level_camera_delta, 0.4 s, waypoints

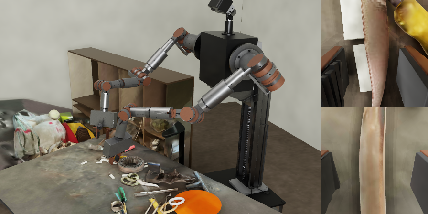R -325 847 1835, -8 96 -26, -95 1 32, 50. L -236 883 1628, -23 95 21, 67 0 74, 33. Camera 898, 0 34 94, 100 0 0

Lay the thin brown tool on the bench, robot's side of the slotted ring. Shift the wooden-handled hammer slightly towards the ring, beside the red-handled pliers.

R499498499500500500500 L499502500500499500499
